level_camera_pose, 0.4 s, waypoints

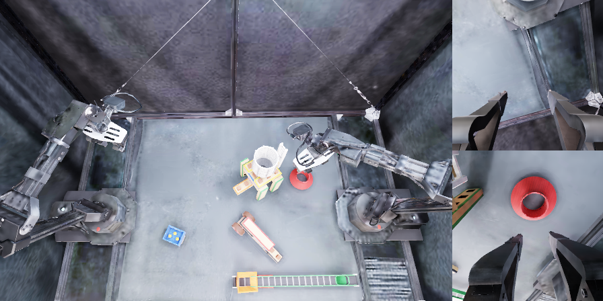R 272 921 334, 0 100 -1, 87 1 50, 29. L -383 820 374, 0 100 0, -94 0 34, 55. Camera 1056, -2 92 40, 100 2 0
R568730333500600499587501550029 L404705344500600500406500534055

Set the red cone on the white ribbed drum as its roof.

R569741334500600501586499552030
